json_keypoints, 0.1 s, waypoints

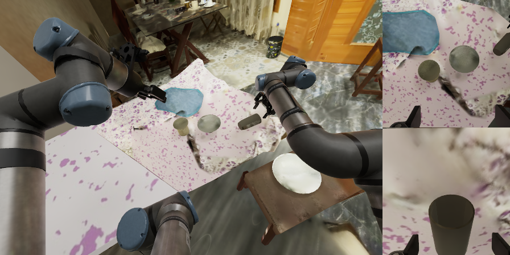R 760 32 80, -37 35 -86, -70 -71 1, 87. L 378 366 459, 49 0 -87, 1 -100 0, 87. Camera 70 2 785, 51 41 -75, 41 -89 -20
{"right": {"points": [803.4, -10.7, 183.7, 797.2, 69.8, 80.1, 722.0, -6.0, 80.8]}, "left": {"points": [319.5, 365.8, 563.4, 378.8, 312.2, 459.0, 378.1, 419.7, 458.7]}}

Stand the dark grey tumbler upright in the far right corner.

{"right": {"points": [801.3, -3.6, 174.7, 794.2, 76.4, 70.6, 719.1, -0.2, 72.2]}}
